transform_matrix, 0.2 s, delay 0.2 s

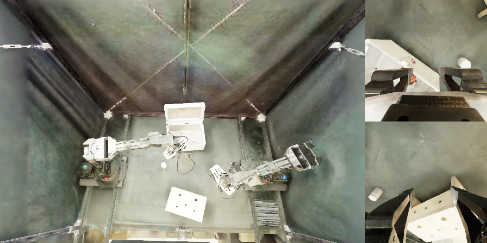R -61 -172 177, 10 18 -98, -80 -57 -19, 53. L 100 32 181, 2 -18 -98, -64 75 -15, 48. Camera -175 8 1137, 44 0 -90, 2 -100 1
right matrix: 0.589 -0.802 0.100 -0.061 -0.803 -0.568 0.181 -0.172 -0.088 -0.188 -0.978 0.177; gripper: 0.053
left matrix: -0.769 -0.639 0.020 0.100 -0.632 0.755 -0.176 0.032 0.098 -0.148 -0.984 0.181; gripper: 0.048

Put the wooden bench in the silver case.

right matrix: 0.742 -0.646 0.180 -0.103 -0.669 -0.699 0.251 -0.155 -0.036 -0.307 -0.951 0.180; gripper: 0.055
left matrix: -0.893 -0.451 0.007 0.039 -0.435 0.858 -0.274 0.045 0.117 -0.248 -0.962 0.181; gripper: 0.052
